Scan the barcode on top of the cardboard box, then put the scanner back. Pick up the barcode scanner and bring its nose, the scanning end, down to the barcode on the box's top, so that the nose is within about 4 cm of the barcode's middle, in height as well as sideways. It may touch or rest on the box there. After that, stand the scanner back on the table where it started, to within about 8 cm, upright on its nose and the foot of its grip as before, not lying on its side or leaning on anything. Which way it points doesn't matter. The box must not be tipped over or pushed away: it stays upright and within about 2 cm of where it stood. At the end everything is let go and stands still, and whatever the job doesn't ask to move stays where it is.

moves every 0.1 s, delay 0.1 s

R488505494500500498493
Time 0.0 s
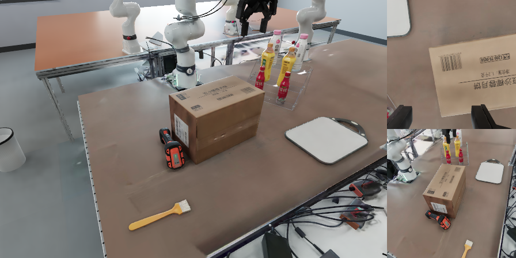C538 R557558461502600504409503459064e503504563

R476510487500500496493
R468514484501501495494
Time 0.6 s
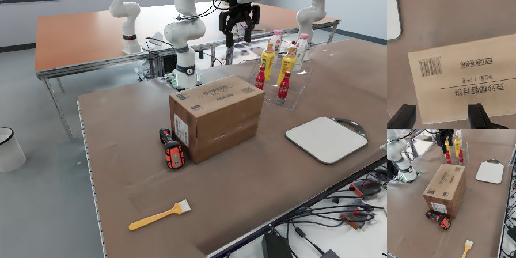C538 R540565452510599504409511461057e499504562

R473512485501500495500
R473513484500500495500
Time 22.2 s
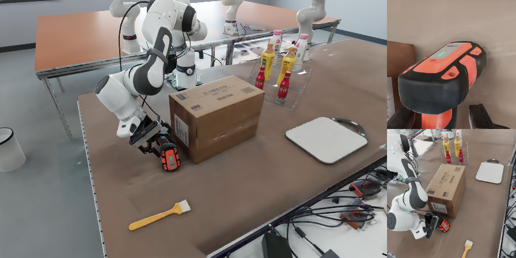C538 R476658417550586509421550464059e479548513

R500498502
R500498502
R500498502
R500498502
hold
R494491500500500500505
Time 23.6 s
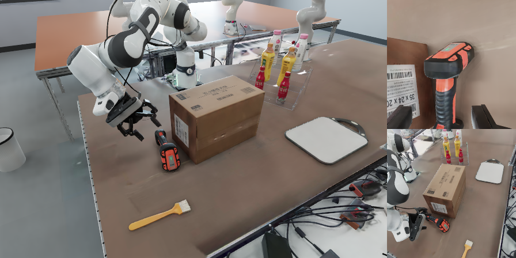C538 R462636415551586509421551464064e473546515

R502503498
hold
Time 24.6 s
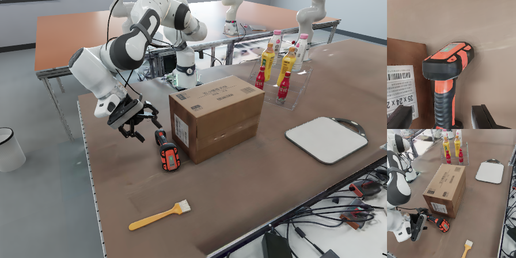C538 R463637415551586509421550464064e473546515

hold
hold
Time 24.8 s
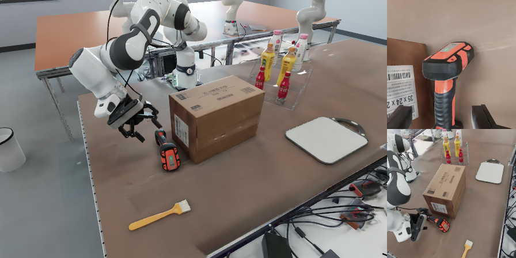C538 R463637415551586509421550464064e473546515

hold
hold
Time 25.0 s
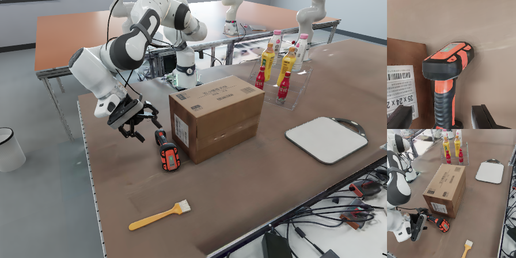C538 R463637415551586509421550464064e473546515

done
